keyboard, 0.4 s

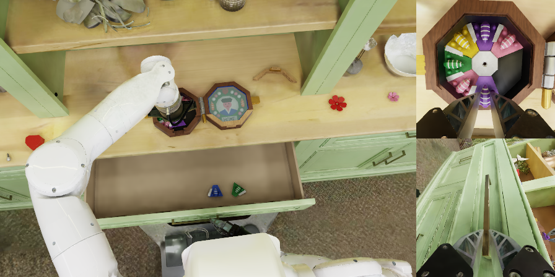R 22 1168 127, -81 19 55, -3 -96 29, 9. L -102 985 426, 5 99 9, 99 -6 16, 12. Camera 1233, 0 94 34, 100 0 0

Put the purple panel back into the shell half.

R> x9 L> d1 f9 s2 x12
